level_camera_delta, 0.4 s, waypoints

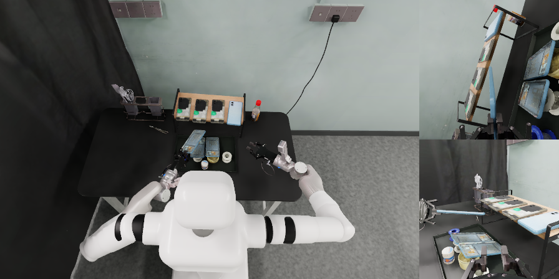R 223 1071 627, -85 0 53, 53 0 85, 22. L -108 1106 606, 43 13 90, 33 90 -28, 4. Camera 1263, 1 85 53, 100 -1 0

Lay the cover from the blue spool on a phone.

R482501491500487501499 L506484495492523475496
